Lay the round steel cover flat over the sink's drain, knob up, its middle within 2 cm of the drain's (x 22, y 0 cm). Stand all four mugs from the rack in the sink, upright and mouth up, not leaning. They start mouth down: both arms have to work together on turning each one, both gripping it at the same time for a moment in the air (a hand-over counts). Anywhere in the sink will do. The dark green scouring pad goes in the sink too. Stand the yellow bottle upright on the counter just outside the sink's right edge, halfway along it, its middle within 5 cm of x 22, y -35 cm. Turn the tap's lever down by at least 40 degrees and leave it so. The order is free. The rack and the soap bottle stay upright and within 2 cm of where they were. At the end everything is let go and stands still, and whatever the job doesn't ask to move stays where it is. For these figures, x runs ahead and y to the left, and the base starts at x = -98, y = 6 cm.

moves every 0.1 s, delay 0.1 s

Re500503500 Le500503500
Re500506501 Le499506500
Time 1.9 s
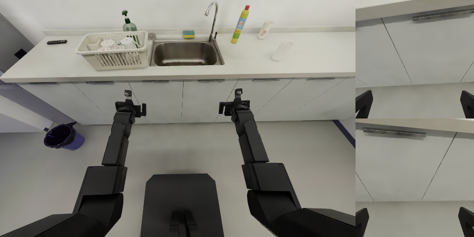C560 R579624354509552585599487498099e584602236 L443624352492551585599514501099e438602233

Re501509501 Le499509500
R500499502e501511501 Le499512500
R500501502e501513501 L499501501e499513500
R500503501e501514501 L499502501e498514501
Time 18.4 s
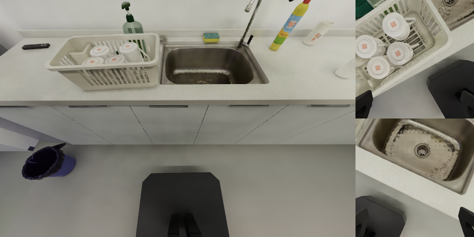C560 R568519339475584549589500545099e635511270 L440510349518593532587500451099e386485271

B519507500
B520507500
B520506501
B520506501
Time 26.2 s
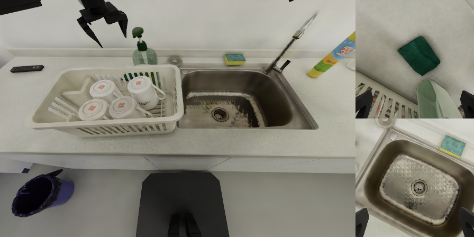C560 R567518339475584549589500545099e634510270 L434561375496599511576495565099e414497302

L505535504497487497500e511535511
L505536503497487497500
L505535503496487497500
L504533504497487497500
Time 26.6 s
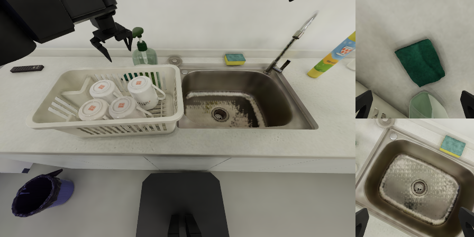C560 R567518339475584549589500545099e634510270 L434575376496600507563497578099e418509306

L503532503497488498500
L503522500497492498500
L503517501498493498500
L503514503499493498500
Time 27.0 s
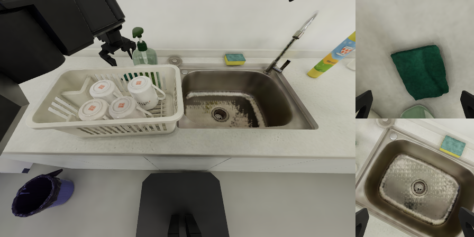C560 R567518339475584549589500545099e634510270 L434585376497600503552499585099e423517309

L505518501498493498500
L505517500498494498500
L505512501499495498500
L503509501499496499500
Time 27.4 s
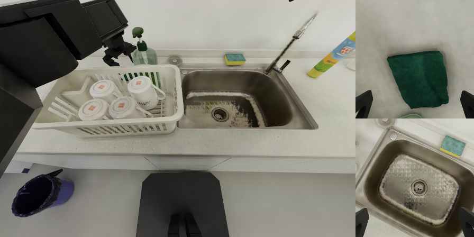C560 R567518339475584549589500545099e634510270 L434590377497600501545500589099e427520310

L504509501499497498500
L504510500499497499500
L504510500499497499500
L505508500499497498500
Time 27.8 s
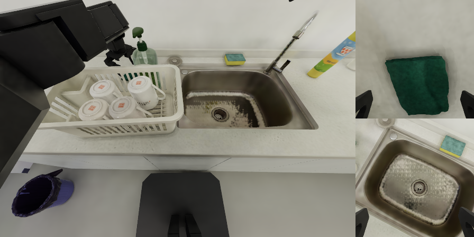C560 R567518339475584549589500545099e634510270 L434593377497600500541501591099e429522311

L505505500
L505503500
L504502500
L505502500
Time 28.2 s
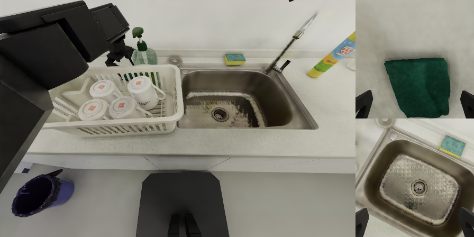C560 R567518339475584549589500545099e634510270 L434594377498600500539501592099e430523311

L504502500
L504502500
L504502500
L503502500
L502501500
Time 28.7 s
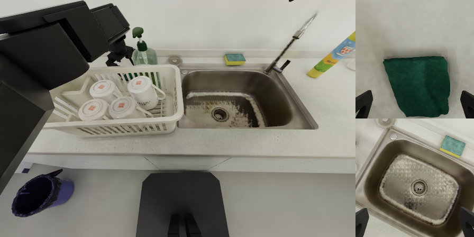C560 R567518339475584549589500545099e634510270 L435595377499600500539501592099e430523311

hold
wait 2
R498502499501498502500 L502509502
R496503498503496504500 L504517503
R495506496502495504500 L504522500
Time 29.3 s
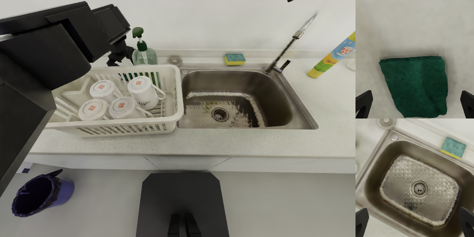C560 R566519339473583549588501547099e634510270 L435596378499600500539500592099e432524311

R497504494503496504500e507492485 L500521498
R495503494503495505500e507489484 L496511499
R500503494502496502500 L496504500
R496503495503496504500 L499500501500501500461
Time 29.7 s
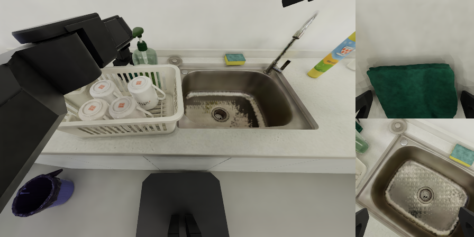C560 R564520338464579550585505553099e636510266 L436602377499600499539501592099e435527312

R493505495503495504500 L500499501500501500461
R495507493502495504500 L499499501500501501476
R496503495502495504500e504499489 L498499501500500501484
R497503495502495504500e504498490 L499484501500500501484
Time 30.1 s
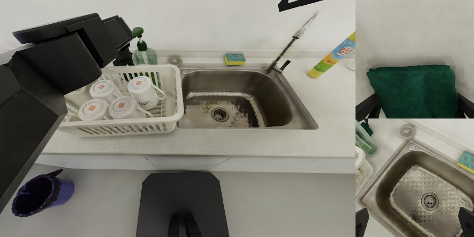C560 R561522337456574550580508559099e637511263 L436603378500600499539500592077e435527312

R499504496502497503500 L499469502500500501484
R498502497502498503500 L499463505
R497504495501497502500 L492457510505507500490e476479496
R496504495501496503500 L488459508506512499490
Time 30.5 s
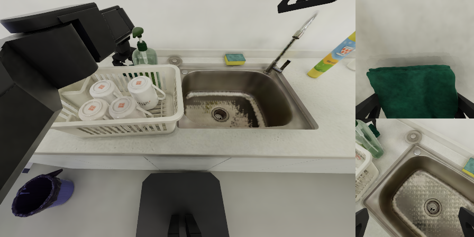C560 R560522337450570551577509563099e638511261 L439594378500600498541502591077e434522312

R497504496501497503500 L491464506505512497490
R498503496501497503500 L493461508505513498490
R496501496502496503500 L495459509506514499490
R498501497502497503500 L493462507506513500490
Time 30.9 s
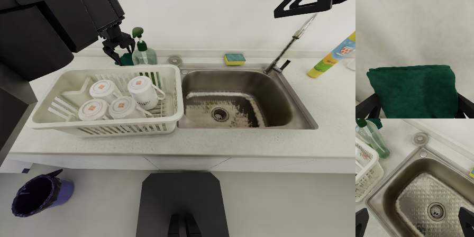C560 R558524335445568549573511568099e639512260 L437581380503600504556495583077e426515310

R498502497502497503500 L489461506505512499490
R498502496502497504500 L488461506505513499490
R499502497501498504500 L489462507505512500490
R499502497501498503500 L489462506505511500490
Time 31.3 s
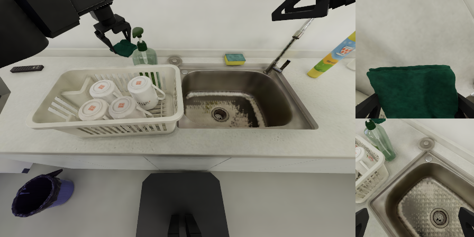C560 R556525335439564548569512571099e640513259 L436568383508599509570488570077e422507307

R497501497502497503500 L489461506505512500490
R498501497502497503500 L488463505505511499490
R499502497502497504500 L487461505506511499490
R498502497502497504500 L488461504506513499490e492475490
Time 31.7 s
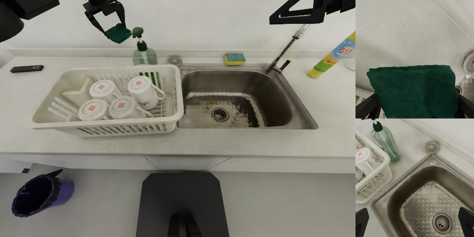C560 R554526334435560546565512575099e640514258 L435554386512598513581483555077e419500305

R499502498501498503500 L489465503505510500490e495476491
R498501498501497503500 L490462500505511500490
R497501498502496504500 L495463497506515498490
R500501500501498503500 L491474497504508499490
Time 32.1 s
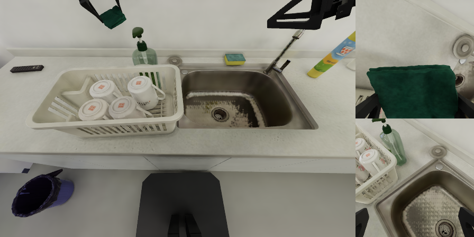C560 R552526332429556544559513579099e640515257 L436542387517597516591478536077e417492302

R501502500501499503500 L495475494507508499490
R499500499503497505500 L505475491510513498490
R498503498502496505500 L509473486514514497490e467489476
R499503499502497504500 L509474485516513497490e465492474
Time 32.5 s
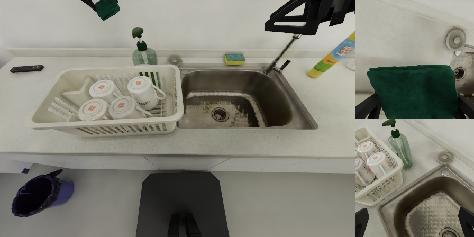C560 R550527331424550541554514583099e640516257 L437534385522595524594473520076e411490298

R498502500503497504500 L512480479515514498490
R498503499503496504500 L516486478515514498490
R498503500503496504500 L519487474515514497490
R498503501503497504500 L521490472515514497490
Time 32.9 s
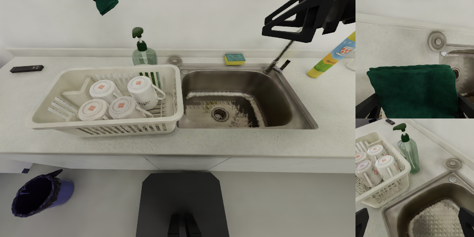C560 R547528329418544537547514587099e640518257 L442526380531586540595468498076e399489289

R497503501503497504500 L522492471516514498490
R496503500503496504500 L523497470515514498490e474521482
R497503501503496504500 L523499469514514498490e477523484
R496503501503496504500 L523498469514514496490
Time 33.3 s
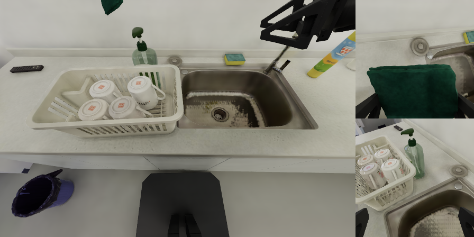C560 R546529328413537533541514590099e640519257 L452522372542574552591468473076e390493282

R494503501503496504500 L521495470515513498490
R493503500503496504500 L520495470515513498490
R494503500504495504500 L521497470515513498490
R494503501504495505500 L520498471515513498490
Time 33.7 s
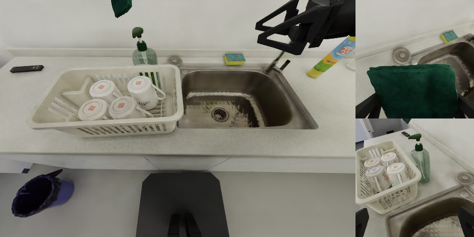C560 R544531327409531529534512593099e640521258 L462519363555559559583472451076e384499277

R492504501503496505500 L520499471515513498490
R489505499503496504500 L520500472515512498490
R487505498503495504500 L520502472514512498490
R486505498503495504500 L520503472515512498490
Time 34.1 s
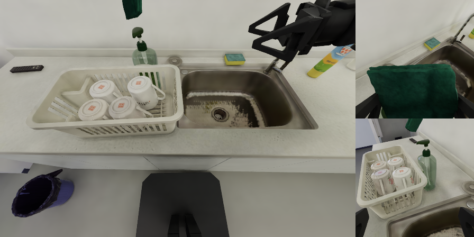C560 R541532326406524523526510596099e639524261 L472517354567543560571483432076e381503274

R487505498503495504500 L521505473513513497490e495519497
R487505497503495505500e494518509 L523507471511514497490e497520500
R487505499503496504500e493518510 L526508473509514496490
R486505499502496505500 L529508472508516495490
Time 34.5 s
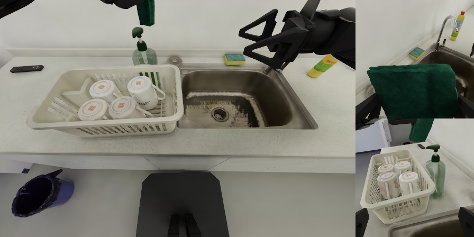C560 R535534325403517517519508598099e637529264 L481518345580529553557494418076e380509275

R491501499502497503500 L521507480505511497490
R492503500502497502500 L523511482504511498490
R490503499503497503500 L528510478507514496490
R491503500502497503500 L523512482504512497490
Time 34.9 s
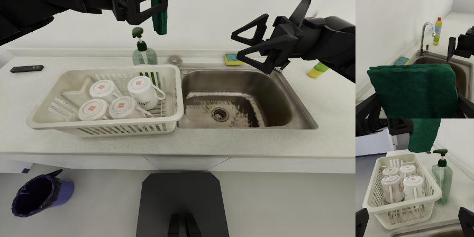C560 R532535323402512513514506599099e635532267 L491519338589519541542500409076e382513277

R490503499502496503500 L523515484504511498490
R490503501503497504500 L524514483506513496490
R491503500502498503500 L522515487503511497490e512520514
R491503499502497503500 L521516490503509498490e513521514
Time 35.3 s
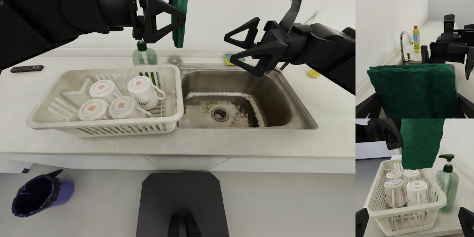C560 R528537322401508508508504600099e632536270 L501523330596511525524506403076e386518283

R492502499503497503500 L519511489505510496490
R490503501502497503500 L520510488504510496490
R494502501 L512508495502505499490
R496500502 L508508497502504499490
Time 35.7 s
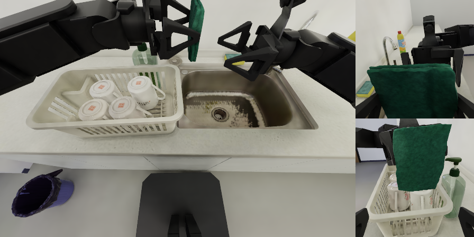C560 R524538321400504504504502600099e630539272 L509527325599505512511511401076e391524288

R496501501502499501500 L508507496503504499490
R495501499502498502500 L510509495502504499490
R494501501 L509508494502504499490
R496501501 L507507497501503499490
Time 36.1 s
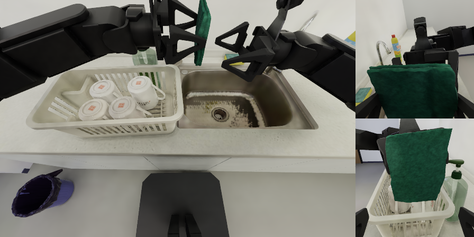C560 R523538321400502502502501600099e629540273 L513528322600502506505515401076e394526290

R497501501501499501500 L506507498501503500490
R497501500 L506507497501503500490
R496501502501499501500 L506507497502503500490
R497500501 L505507498
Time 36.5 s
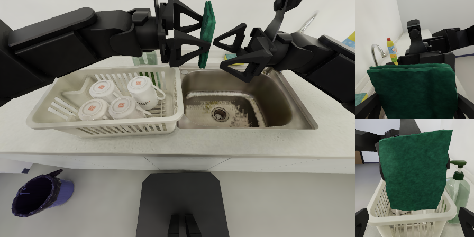C560 R522538321400501501501501600099e628541274 L515529321600501501501517401076e396527292

R498500502 L503505499
L500504500
L500504500
L500504500
L500504500
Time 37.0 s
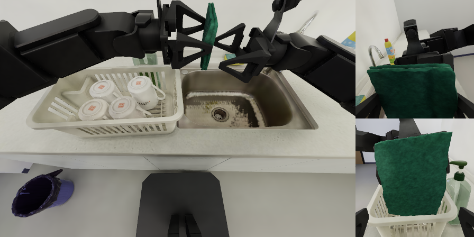C560 R521538321400501500500500600099e628541274 L516530321600501500500517401076e397527293

L500503500
L500502500
L500502500
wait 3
R493501499501500501500
R487501499
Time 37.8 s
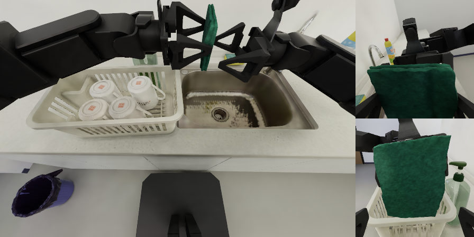C560 R521538321400501501501500600099e627542275 L516530321600501500500517402076e397528293

R484500496
R488499495
R490500494
R491501495
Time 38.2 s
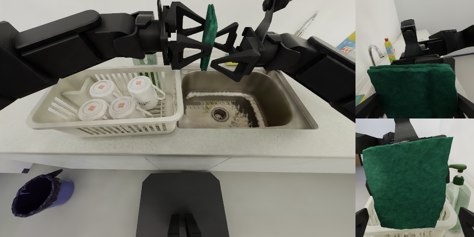C560 R517538322400499502502500600099e625544277 L516530321600501500500517402076e397528293

R490500495
R490500495
R490500495
R491501495
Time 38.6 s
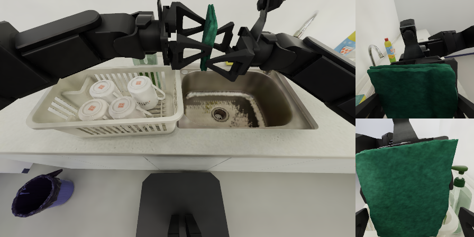C560 R514538322400499502502499600099e624545278 L516530321600501500500517402076e397528293

R494501495
R497501495
R498501496500498499460
R498501496500498499460
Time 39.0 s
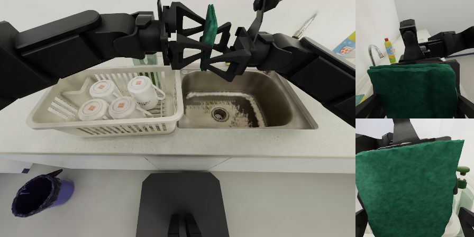C560 R513538322400499502502499600092e623545279 L516530321600501500500517402076e397528293

R498500497500499500474
R499500498500499500486
R499500498500499500486
R499500498500499500486
R499500498
R499500498
R499500498
R499500498
R499500498
R499500498
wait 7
R513505499500500497490 L500501499500501499525
